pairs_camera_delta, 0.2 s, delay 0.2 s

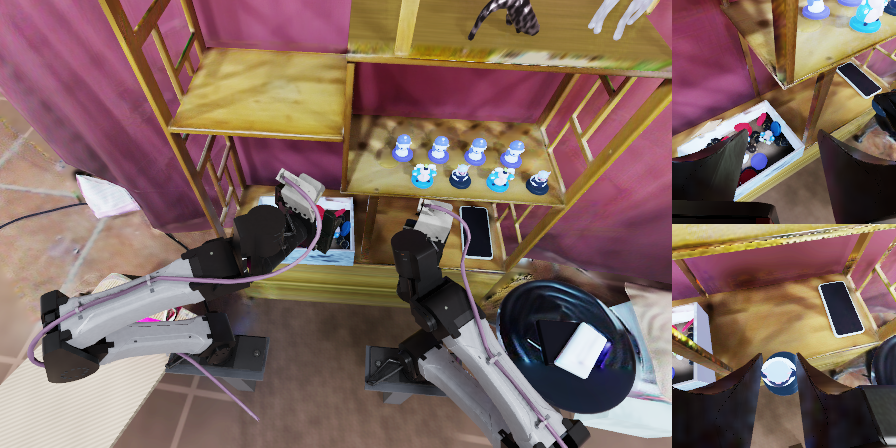R 184 29 790, 29 -60 75, 96 24 -17, 32. L -27 -25 732, 57 -58 58, 81 50 -29, 72. Camera 900, 1 -54 -84

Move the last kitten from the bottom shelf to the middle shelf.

R: position x=-45 y=-60 z=-79 rotation rx=-3.2 ry=-4.3 rz=-2.7 grip=-18 | L: position x=+0 y=+0 z=+0 grip=+1
